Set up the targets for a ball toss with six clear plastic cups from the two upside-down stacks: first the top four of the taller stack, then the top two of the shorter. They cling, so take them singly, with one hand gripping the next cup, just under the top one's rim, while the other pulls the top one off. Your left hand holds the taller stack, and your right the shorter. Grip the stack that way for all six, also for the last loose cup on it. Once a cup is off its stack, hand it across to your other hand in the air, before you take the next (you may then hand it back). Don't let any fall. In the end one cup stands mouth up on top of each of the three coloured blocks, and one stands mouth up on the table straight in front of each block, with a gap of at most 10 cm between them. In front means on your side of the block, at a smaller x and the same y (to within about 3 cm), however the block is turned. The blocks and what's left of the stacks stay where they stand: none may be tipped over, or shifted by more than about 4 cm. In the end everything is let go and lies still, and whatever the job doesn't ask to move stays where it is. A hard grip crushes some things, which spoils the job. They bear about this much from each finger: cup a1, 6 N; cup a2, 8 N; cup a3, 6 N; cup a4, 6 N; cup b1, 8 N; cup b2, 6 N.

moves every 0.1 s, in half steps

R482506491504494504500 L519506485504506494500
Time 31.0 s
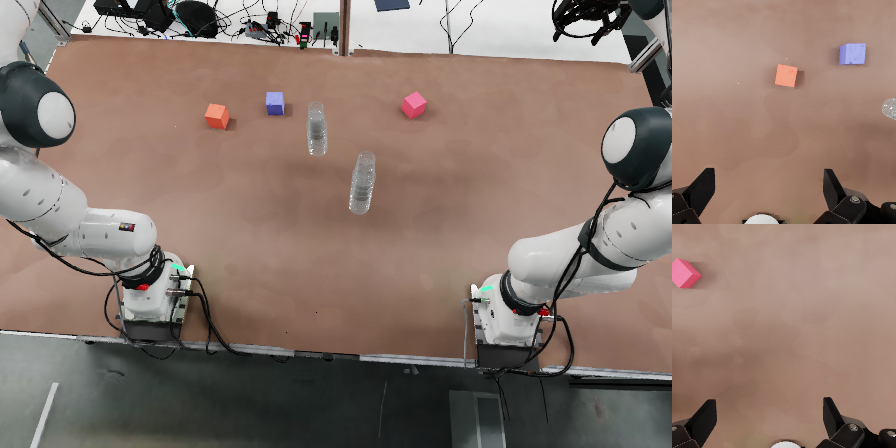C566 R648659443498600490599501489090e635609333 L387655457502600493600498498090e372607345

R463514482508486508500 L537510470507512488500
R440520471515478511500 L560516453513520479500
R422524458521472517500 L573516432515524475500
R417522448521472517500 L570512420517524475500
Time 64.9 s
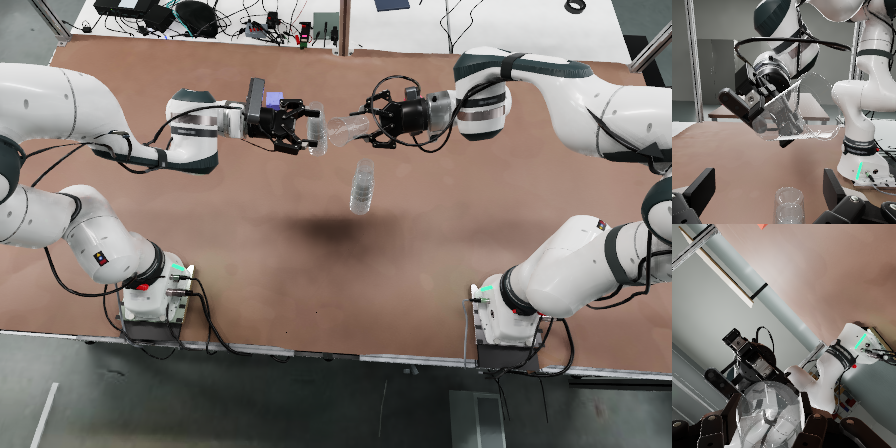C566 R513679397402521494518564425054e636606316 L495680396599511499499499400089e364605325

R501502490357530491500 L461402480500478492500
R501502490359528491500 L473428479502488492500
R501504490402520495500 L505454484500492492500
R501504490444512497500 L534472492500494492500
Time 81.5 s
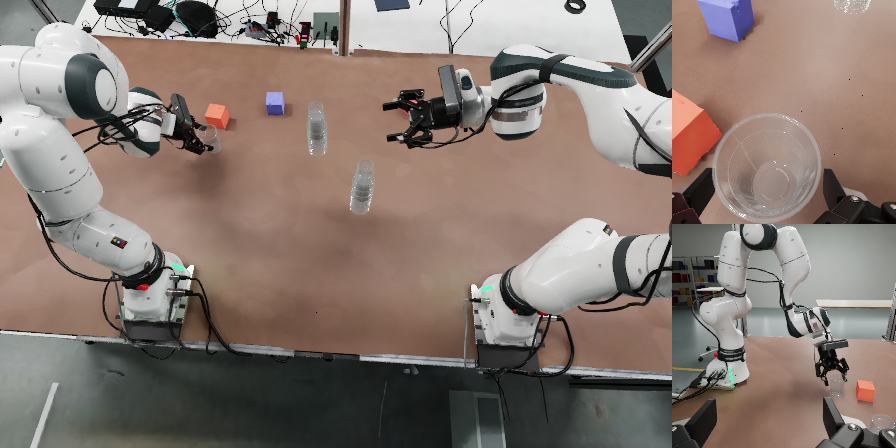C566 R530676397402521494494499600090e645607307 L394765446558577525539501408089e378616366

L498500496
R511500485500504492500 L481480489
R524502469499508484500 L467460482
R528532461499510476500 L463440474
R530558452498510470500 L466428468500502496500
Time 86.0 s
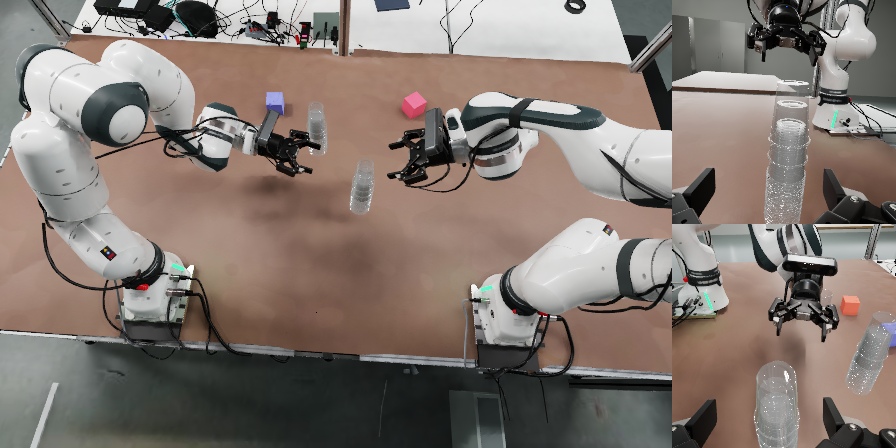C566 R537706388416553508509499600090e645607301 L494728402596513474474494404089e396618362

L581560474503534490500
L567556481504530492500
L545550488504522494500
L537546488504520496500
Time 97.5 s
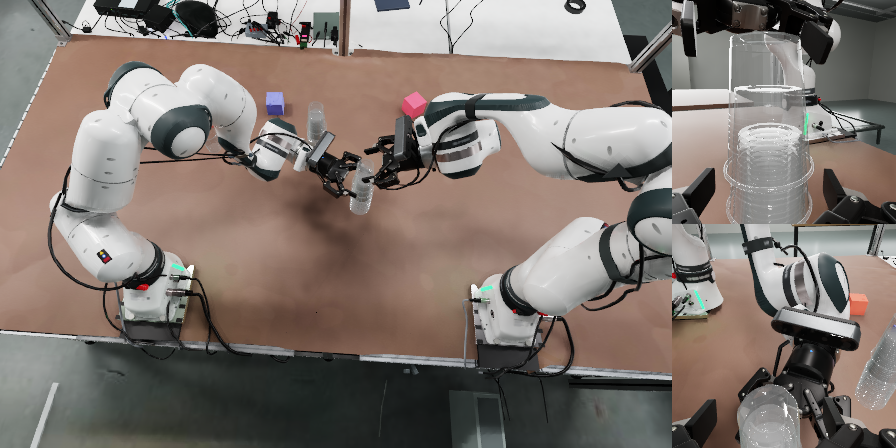C566 R521716390416553508509500600089e629606315 L528739387588505452452500412089e417637371

R498502498500500500464 L502500498500500500476
R498502498500500500464 L502500498500500500476
R498500498500500500465 L502500498500500500477
R498500498500500500481 L502500498500500500493
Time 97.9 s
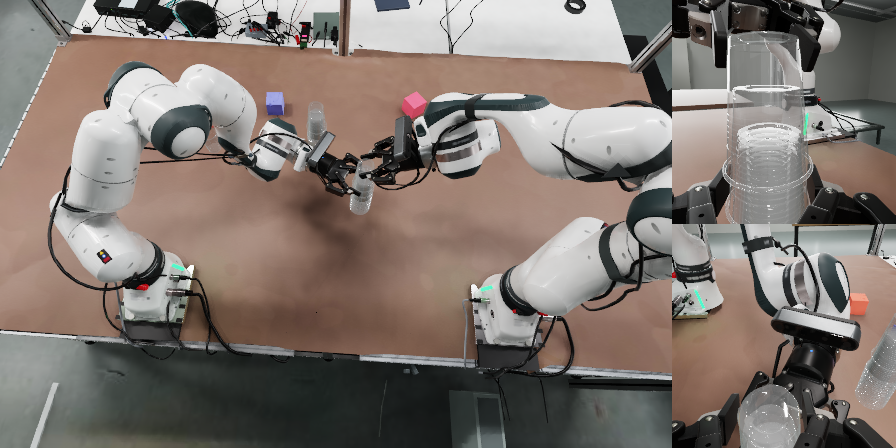C566 R521716390416553508509500600055e629606315 L528739387588505452452500412066e417637371

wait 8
L500498500
L500494500
L500490500
L500488502
L500488502
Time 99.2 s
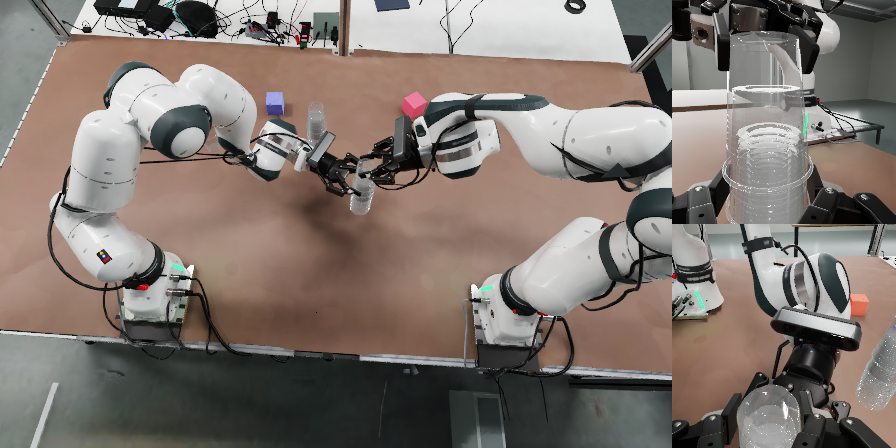C566 R520716390416553508509500600053e629606315 L528738387588505452452501412066e417637371

L498490502
L498494502
L498496502
L498496502
L498496502
L498496502
L498496502
L498496502
L500496502
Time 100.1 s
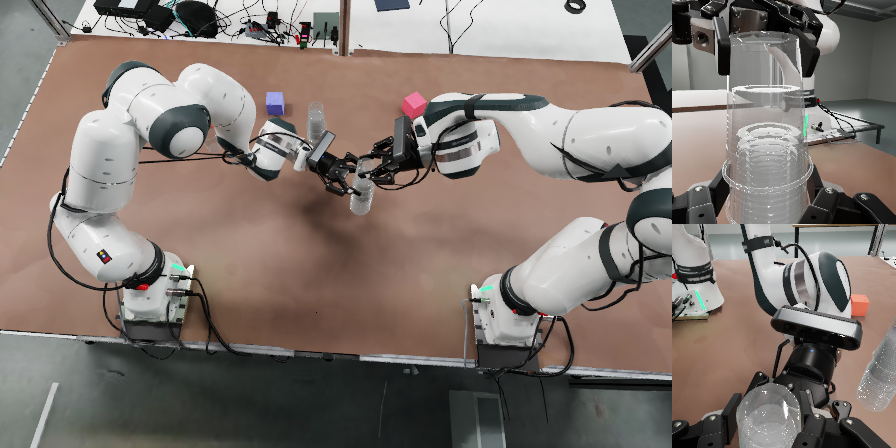C566 R520716390416553508509500600053e629606315 L528737387588505452452501412066e417637371

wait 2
R504502502
R504502502
R502506502
R502508502
R502512502498502498500
R502514502
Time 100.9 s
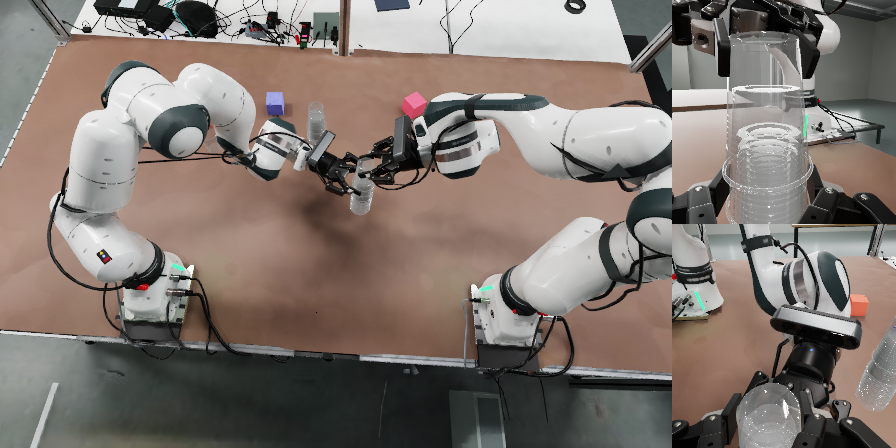C566 R520716390416553508510500600053e629606315 L528737387588505452452500412066e416636370

R502518502
R502520500
R502522500498500496500
R502524500
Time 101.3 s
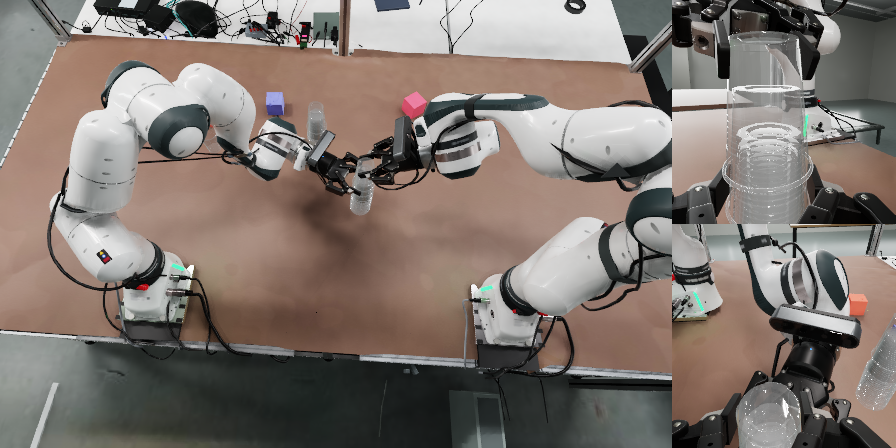C566 R520716390416553508510500599053e629606316 L528737387588506452452500412066e416636370

R502524500
R502524500
R502522500
R502522500
R502522500
R500522500
R502520500
R502518500
R502516500 L502494500
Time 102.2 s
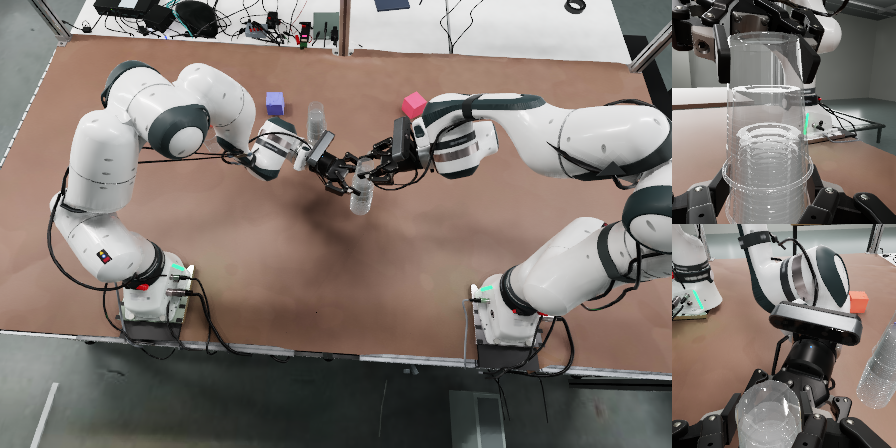C566 R520717390416554508510501599053e628606316 L528738387588506453453500412066e416636370

R504514500 L502494498
R504514498 L504494498
R504512498 L504494498
R504512498 L504494498
R504512500 L504494498
R504512500 L502494498
R504512500 L502494500
R504512500 L502494500
R504512500 L502494500
R506512500 L502496500
R506512500
R506514500
R506514502
R508514502
R508514502
R508508502
R508502502
R510498499502500500500
R510498499 L500504500
R510498499 L502508500
R510498499 L502512500
R510498499 L502514500
R510498499 L502514500
R510498499 L502514500
R510498499 L502514500
R510498499 L502514500
R510498499 L502514500
R510498499 L500514500
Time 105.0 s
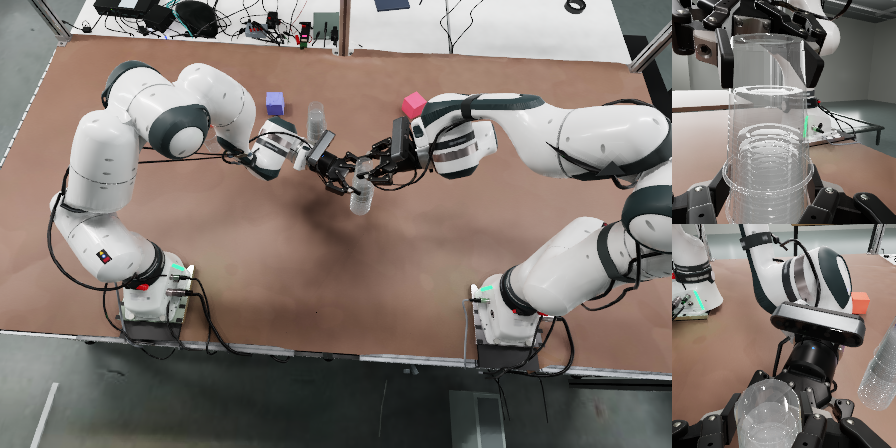C566 R519717390416553508510501600054e628606317 L528737387588505452452500412066e417637371

R510498499 L500514500
R510498499 L500514500
R508496502 L500514502
R508496502 L498512502
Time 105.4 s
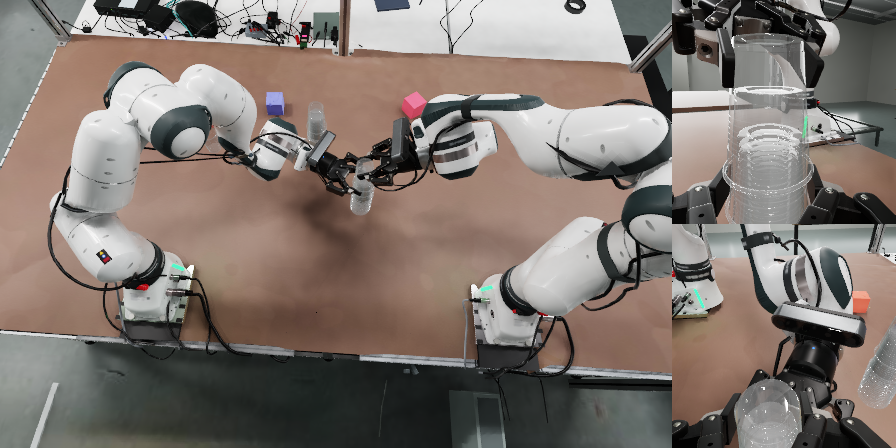C566 R520718390416554508510500600054e628606317 L528738387587504452452500412066e417637371

R506494502 L498510502
R506492502 L498508502
R504490502 L498508502
R504490502 L498508500
R504490502 L498506500
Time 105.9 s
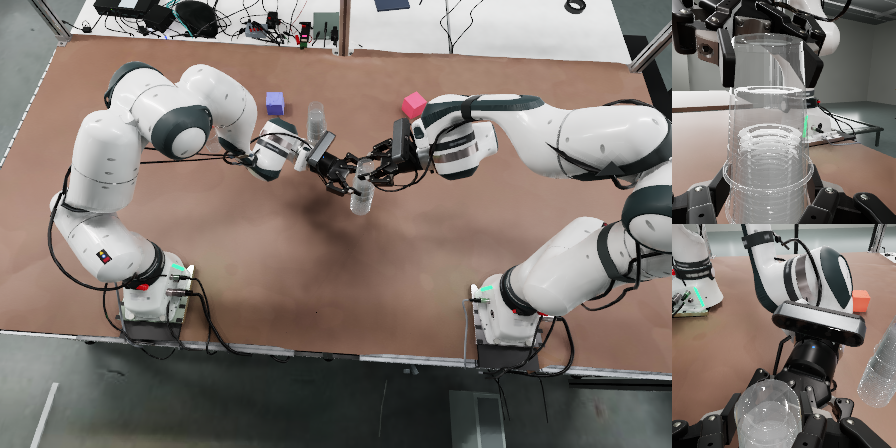C566 R520718390416554508509500600054e628606317 L528738387588504452452500412066e417638371

R502490502 L498506500
R502490502 L498506500
R500490502 L498506500
R500490502 L496508500
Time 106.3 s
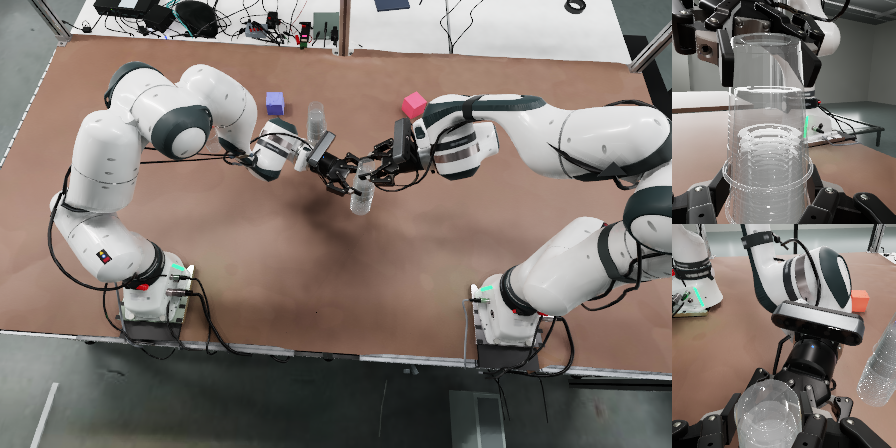C566 R521718390416554508510500600054e628606316 L528738387588504452452500412066e417638371

R498492502 L496508500
R498492502 L496508500
R496492502 L496508500
R496492502 L496508500
R500484498 L496504500
R502476494 L496498500
R505466490502500504500
R507460486502498506500
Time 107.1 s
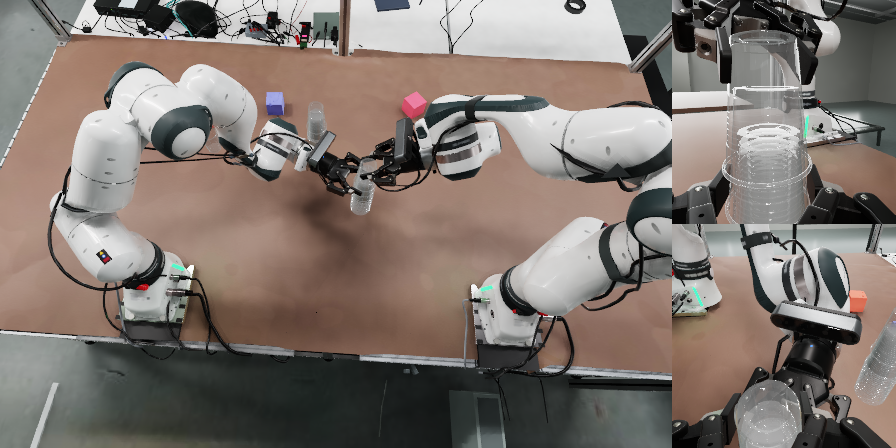C566 R522717390416554509510499599054e630606315 L529738387588504452452501412066e417637371

R507452482502498508500 L496500500
R507448482502498508500 L494504500
R505454480502498508500 L494500500
R507470476500498506500 L496494500
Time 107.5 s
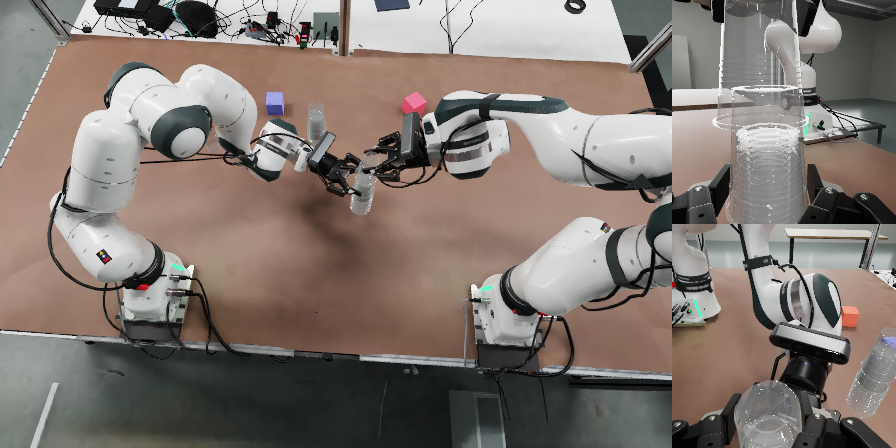C566 R523708390414550512511495599054e635606310 L528739387588506453452501412066e417637371

R505480476 L496494500
R501484480498496504500 L496494500
R497480482498496504500 L496494500e507498490
R497476484498496504500 L496494500e507498490
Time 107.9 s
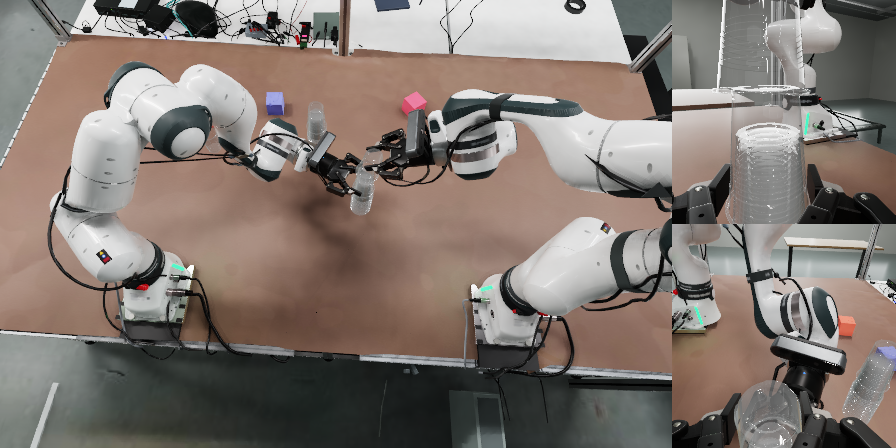C566 R524704390413547513511493599054e638606307 L528739387588506452452501412066e417637371

R495474484500496504500 L496494500
R495476482500496504500 L500494498
R497480482 L502494498
R497492482 L504494498
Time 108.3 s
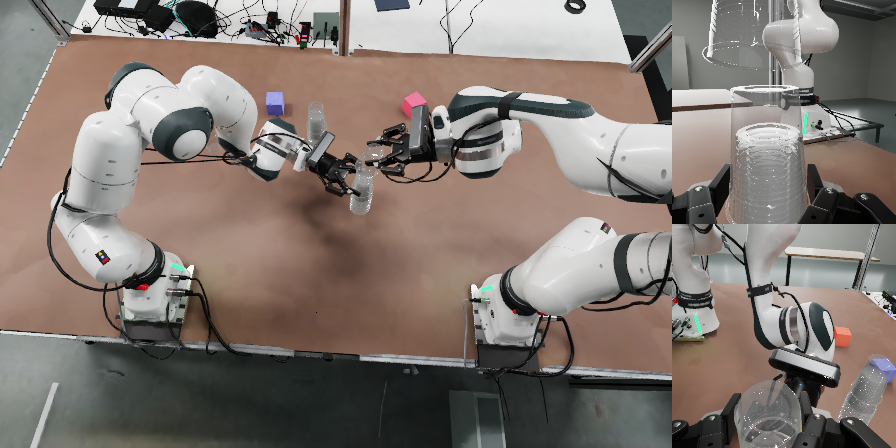C566 R524698390411544514511490599054e641606304 L528739387587506452452501412066e418637370

R497496482496496502500 L504494500
R495500482 L504494502
R495498484496496502500 L502494502
R493494484 L500494502
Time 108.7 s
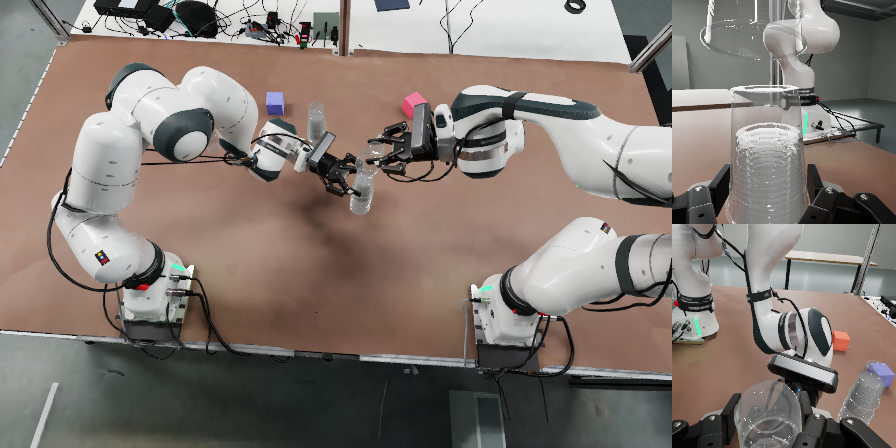C566 R524696390411543515512489599054e642607303 L528739387588505452452501412066e418637369

R493494484496496502500 L500494502
R493498484 L500496500e508498492
R493504484 Le508500492
R495510484494496500500
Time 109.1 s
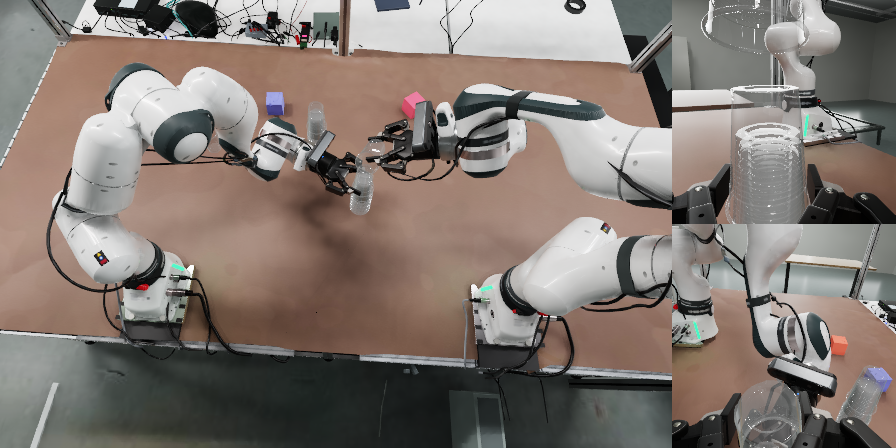C566 R524694390410541515512489599054e643607302 L528738387588505452452500412066e419637369

R495512484494496498500
R493512482494496498500
R493510484494496498500
R493508488
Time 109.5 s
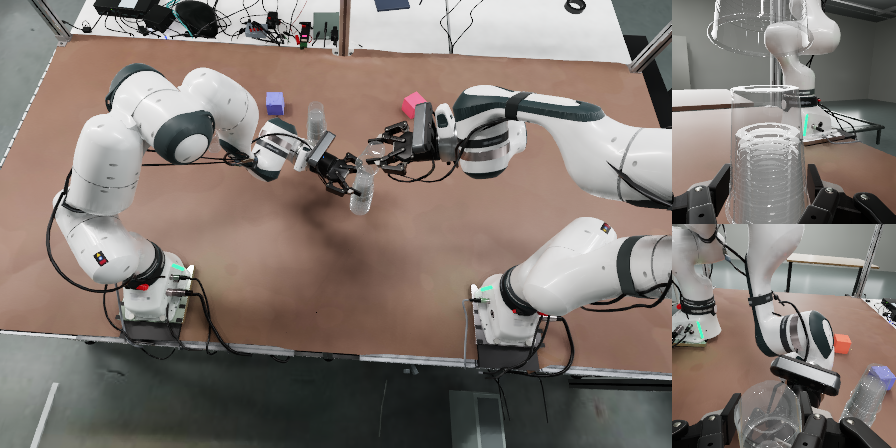C566 R524695389410542514511490599054e643607302 L528738387588505452452500412066e419637368

R494506492
R494504494
R496504496
R496504498
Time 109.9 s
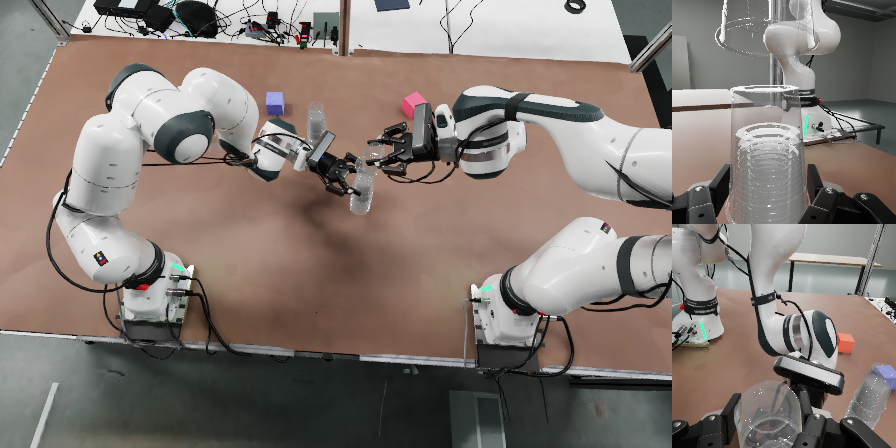C566 R524695388410542513510491599054e643607302 L528738387588505452452500412066e419637368

R496502498
R496502498
R496502500
hold
R498502504
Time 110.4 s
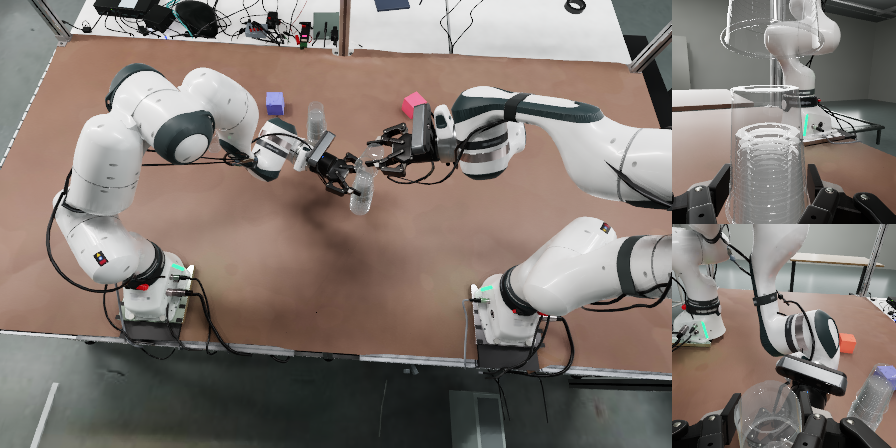C566 R523695387410542512510491599054e643607302 L528738387588505452452500412066e419637368

R498502504
R498502504
R498502504
R498502504
R498502504
R498500504
R498500504
R498498504
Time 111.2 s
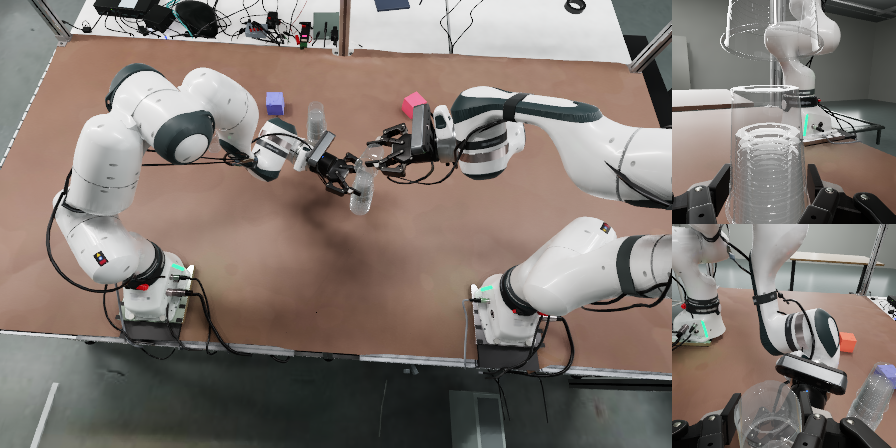C566 R523695387410543512510491599054e643607302 L528738387588505452452500412066e419637368

hold
hold
hold
hold
hold
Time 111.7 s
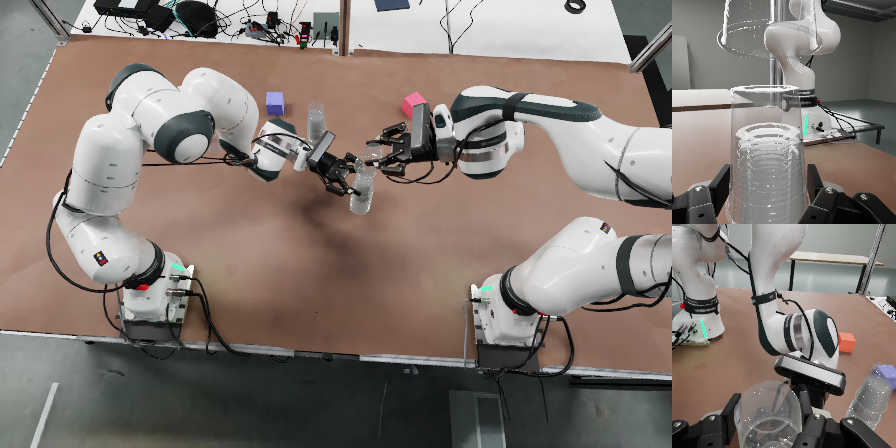C566 R523695388410543513510491599054e643607303 L528738387588505452452500412066e419637368

R497484510500498504500 L500500502500500500524
R493466522498494506500 L500500502500500500524
R484464549495486512500 L500500500500500500524
R478468573491480520500 L500500500500500500511
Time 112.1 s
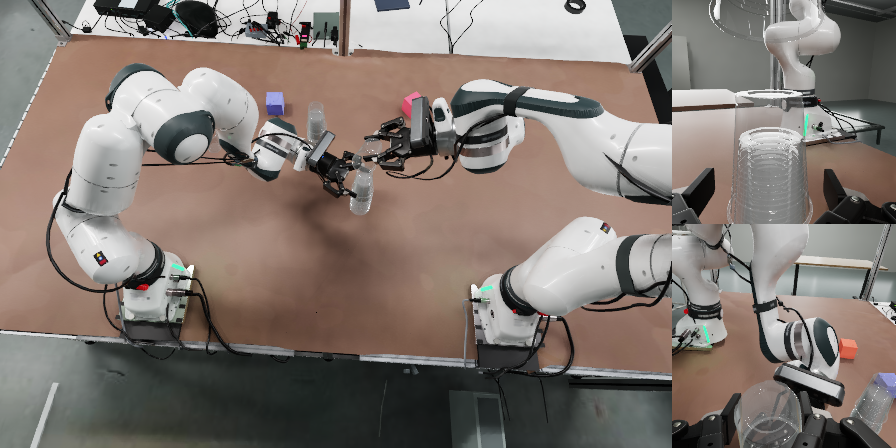C566 R521691390409540509506492599054e642607305 L528738387588505452452500412090e419637368

R478482581491480520500
R477498597491478520500 L486494509
R473502599493476520500 L471488515
R473500593495476520500 L463484520
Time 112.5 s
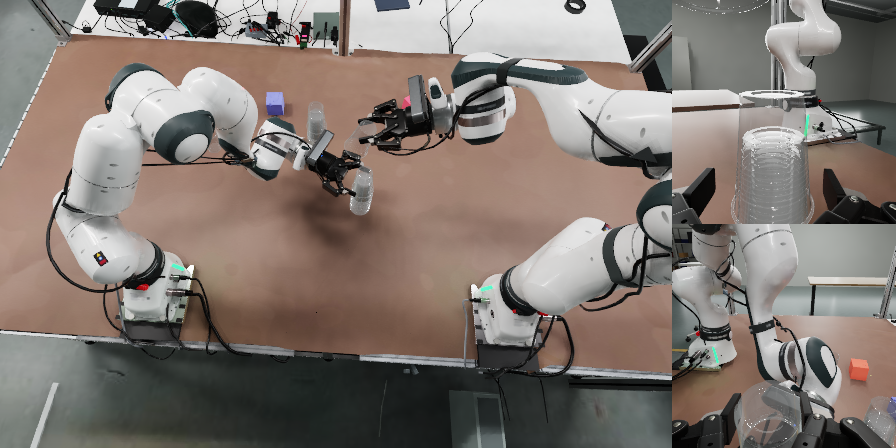C566 R517688401405530497497499600054e633606317 L527738388588505453453500412089e418637369

R475498591497476520500 L445470527
R476494587499476520500 L431456529500498500500
R485494563501482514500 L439458521
R496494542474494505500 L437446515502496504500
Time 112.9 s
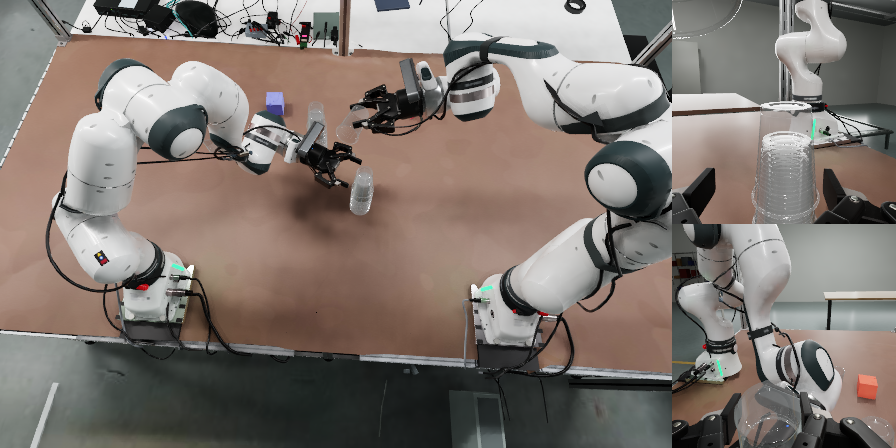C566 R513689413404523488488503599054e623608330 L521733394590503456456500410089e415633368

R505494520448504499500 L436436511502492504500e446434465
R510488503436510495500 L440434509502490504500
R514482501424514494500 L442422509500484506500
R516482499414516492500 L448414509500478504500
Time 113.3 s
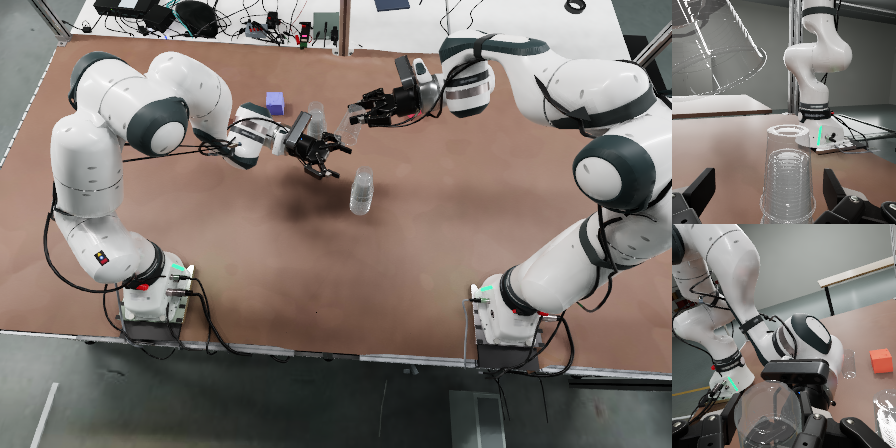C566 R511690414404523486495536593054e620609333 L513724398592504462462500408089e408626364

R518484499405518491500 L452410510500472506500
R518484499401518489500 L454408510500470506500
R518486501401520489500 L452406510500468506500
R518486501401520489500 L453404512502468506500
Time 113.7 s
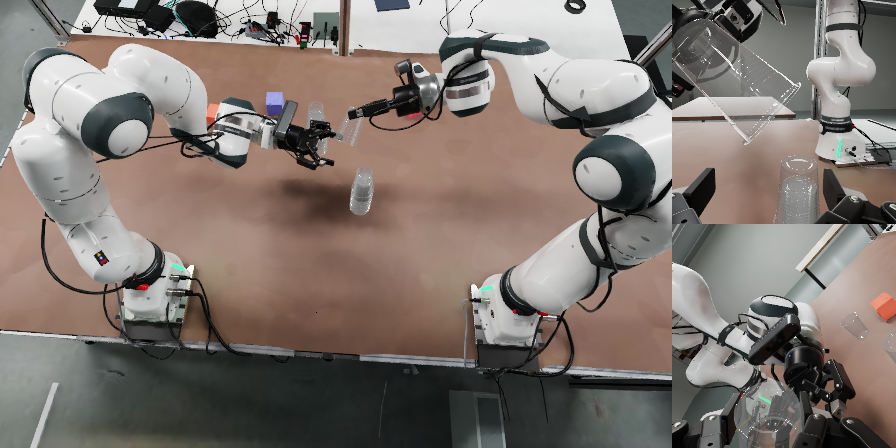C566 R511689414404523486509577563054e620609333 L508712402597504476476500403089e398616355

R518486501401520489500 L451404512502468506500
R518486501399520489500 L451404514500468506500
R518486501399520491500 L451404514500468504500
R518486501399520491500 L451404514500468504500
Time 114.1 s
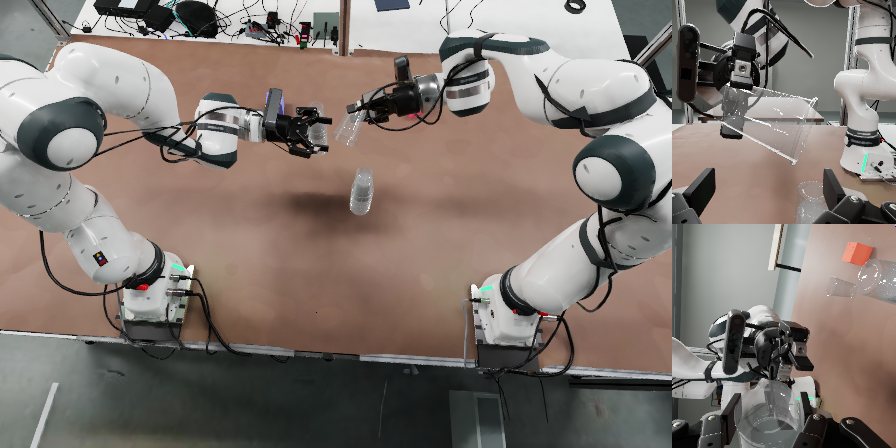C566 R511689414404523486521597514054e620609333 L502698406600506493493499400089e385608344

R518488501399520491500 L453404514502468504500
R518488503401520491500 L453406512502470504500
R518490503385524488500 L454406510502470504500
R518490503369528485500 L456406510502472504500
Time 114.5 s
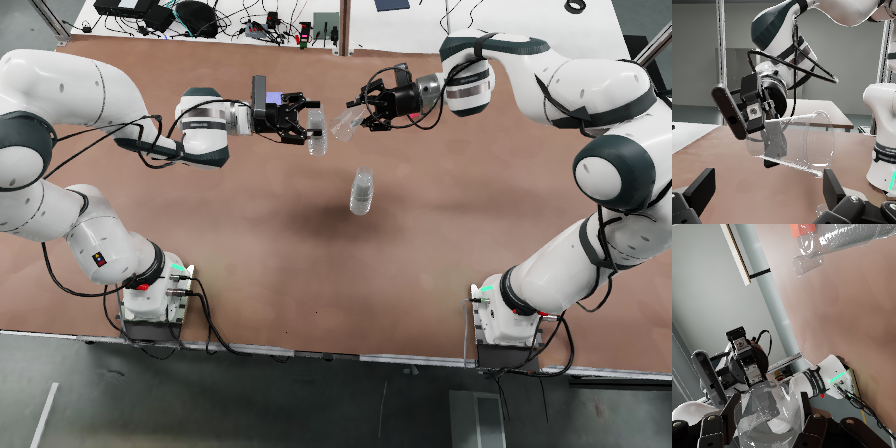C566 R511689414404523485527586458054e620609333 L496686410599507509509499400089e372605334

R518490503363530485500 L468430502502480502500
R518488503395522489500 L480456495502490502500
R518488503391524489500 L490480493504496502500
R516488503389524490500 L496494496
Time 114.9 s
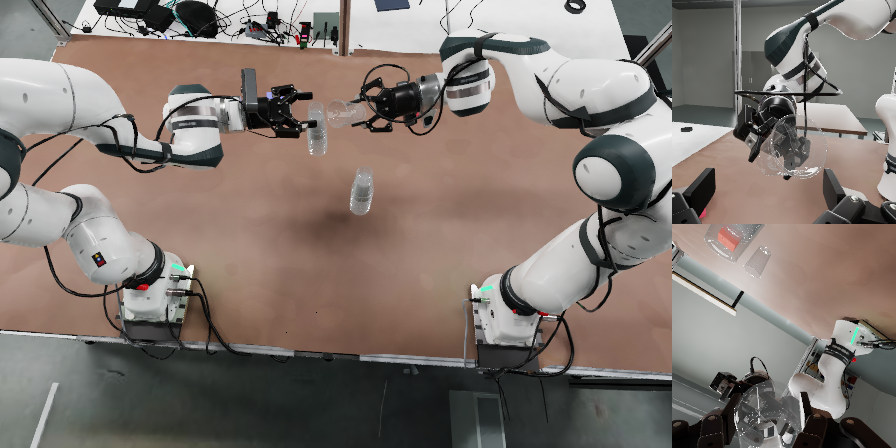C566 R512689413404524485524543413054e620609333 L493679409599506515515498401089e365605328

R516488503381526488500 L500496500
R516488503416518494500 L522494505504498504500
R516490503452510500500 L544494508
R516490503478504503500 L567496513
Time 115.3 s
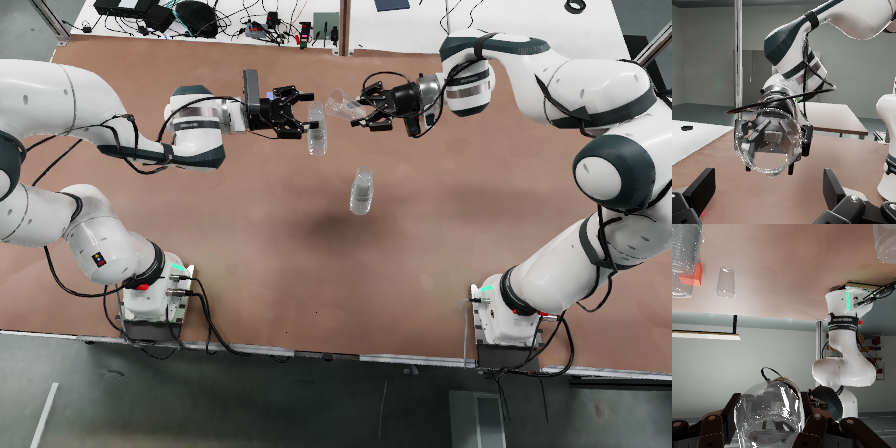C566 R512689413404524485516503401054e620609333 L495679409599506516516497401089e366605328

R516488503490502506500 L579502520506500504500
R516488503494500506500 L583512526506500504500
R516486503496500506500 L580520530506500506500
R516488503498500506500 L562524529506500506500
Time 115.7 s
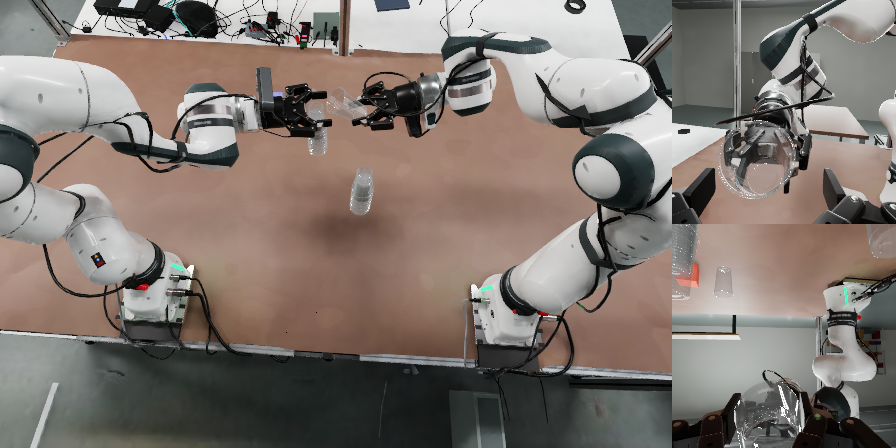C566 R513689414404522484516500401054e621609333 L503677409599506516516497401089e370605330

R510492501 L553522525506500506500
R506496498 L547518524506500504500
R500498494 L545516520506500504500
R498498494 L543516518506500504500
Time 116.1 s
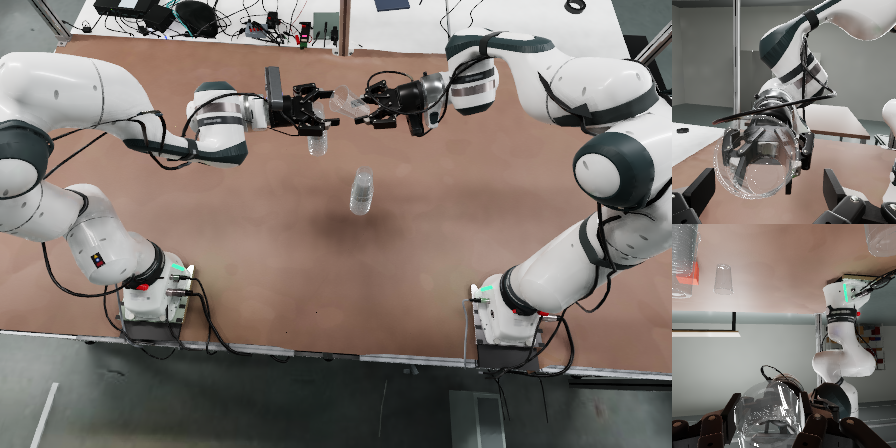C566 R514688414404521484516500401054e621609333 L507678410599506516516497401089e374605333

R498498496 L543516518506500506500
L541516518506500506500
L541516518506500504500
L537514518506500504500
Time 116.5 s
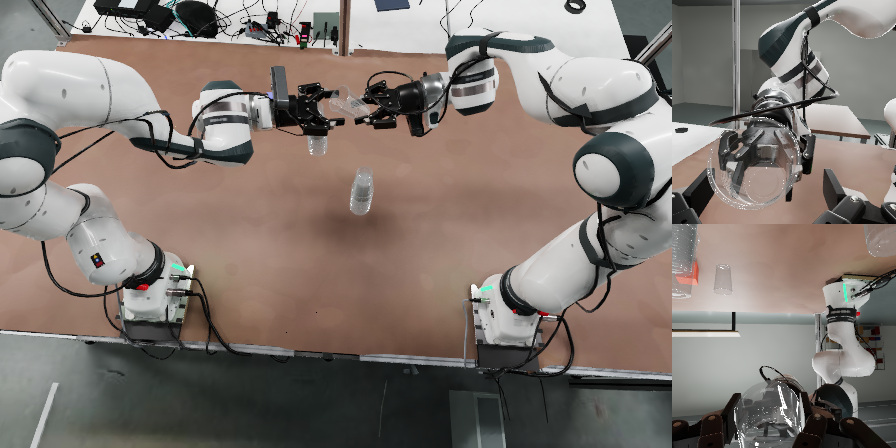C566 R514688414404521484516499401054e621609333 L510678411599506515516497401089e377605334

L531516516506500504500
L525514517508500504500
L521514515508500504500
L519514515508498504500
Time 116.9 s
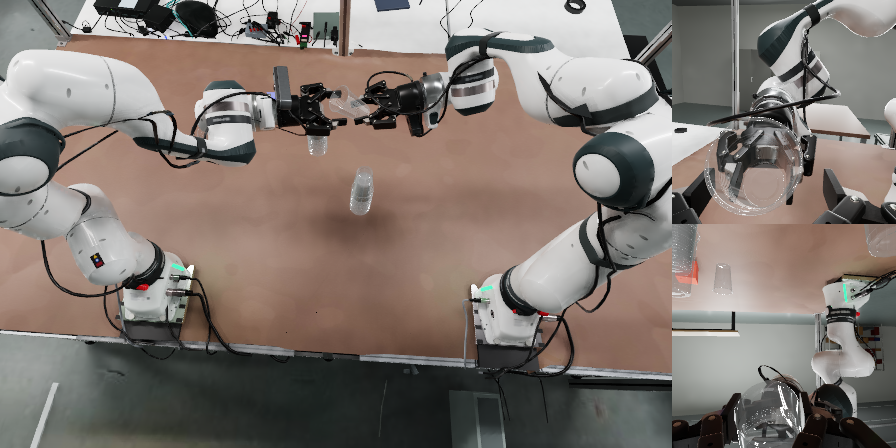C566 R514688414404521484517500401054e621609333 L511679411599506515515497401089e378606335

L519512515506498504500
L519512513506500504500
L514510509
L508506508
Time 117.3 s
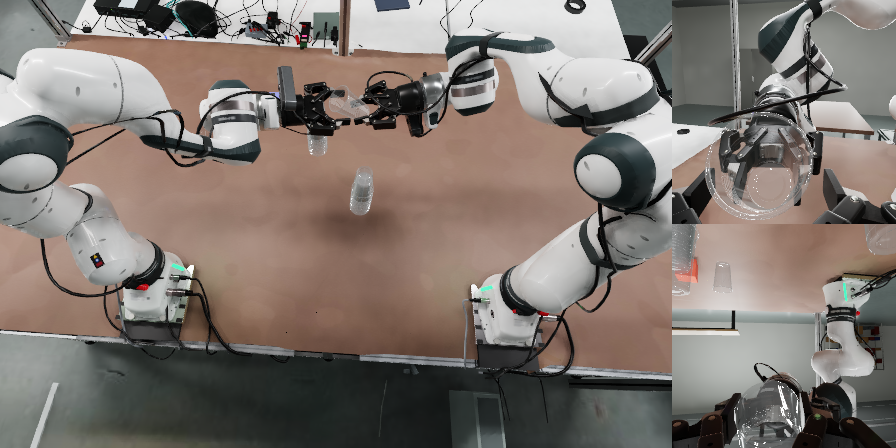C566 R514688413403520484517500401054e621609333 L514680413598507516516500401089e380606336

L502502504
hold
L494496496
L494496496
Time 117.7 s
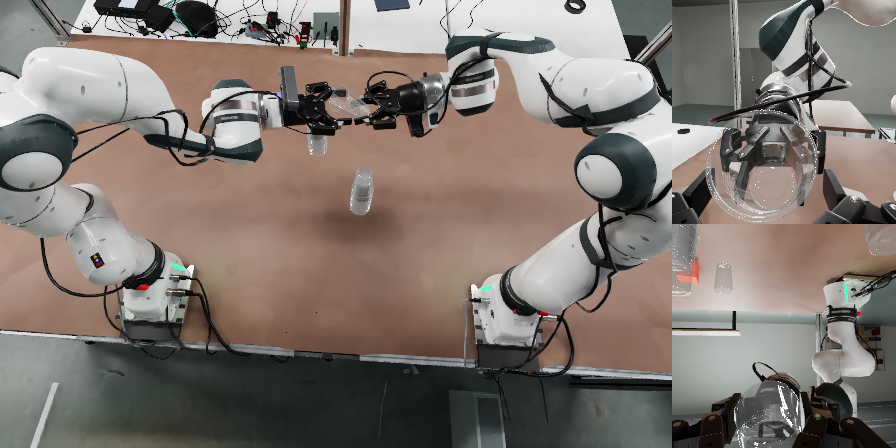C566 R514688414403521484516500401054e621609333 L515681413598508516516500401089e381606337

L494496496
L494496496
L494496496
L494496496
L494496496
L494496496
L490496497500500494500
L484494497499502488500
L484494497499502488500
L484496501499500490500
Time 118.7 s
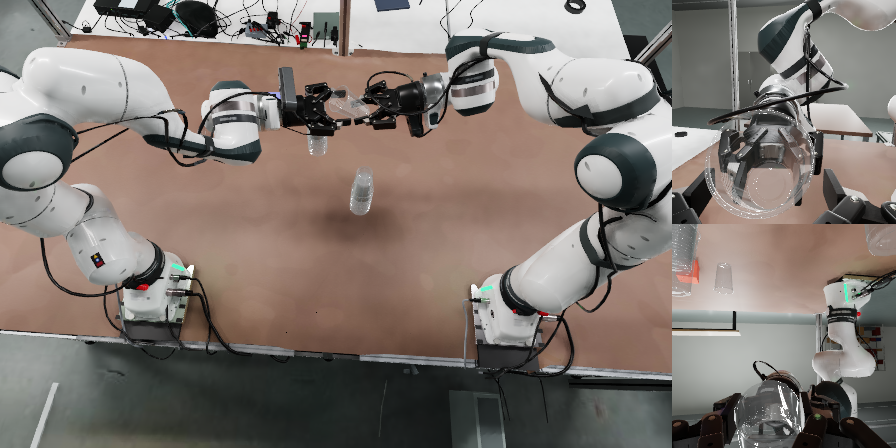C566 R514688414403521484516500401054e621609333 L514681413599505515515500401089e381606337

L488496501500500492500
L492494500500500494500
L492492500500500494500
L492494502
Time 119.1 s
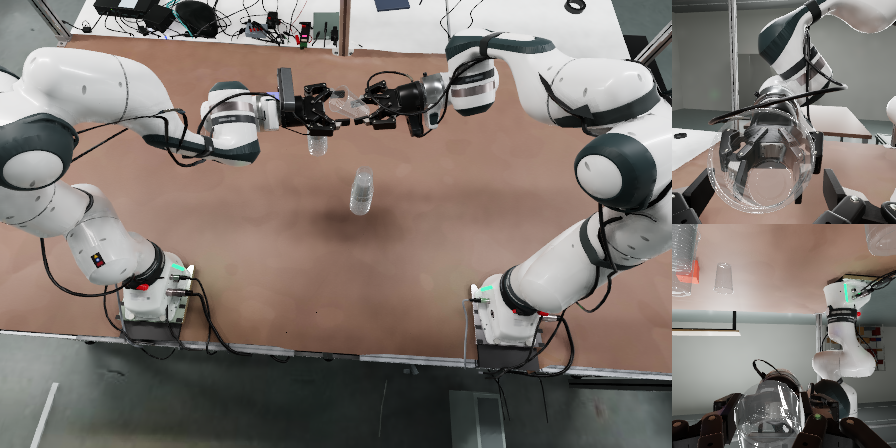C566 R514688414403521484516500401054e621609333 L513681413599504514514499401089e381606337

L492494502
L494496500
L496496500
L498496498
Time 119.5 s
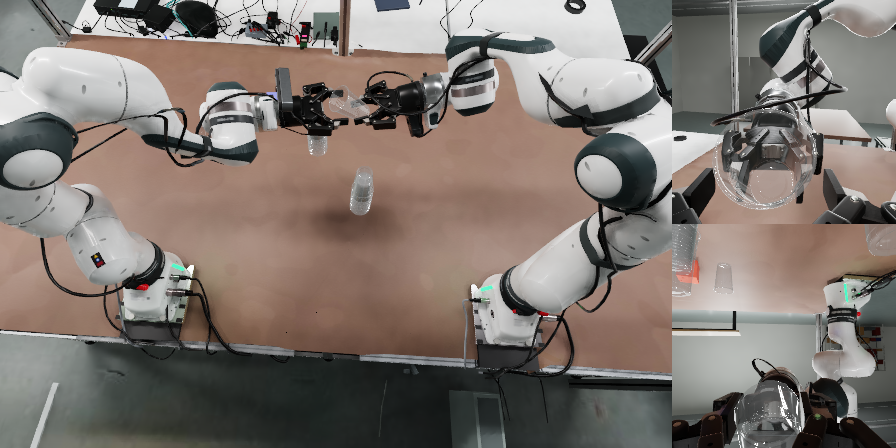C566 R514688414403521484516500401054e621609333 L513680413599503514514499401089e381606337

L500498500
hold
hold
hold
hold
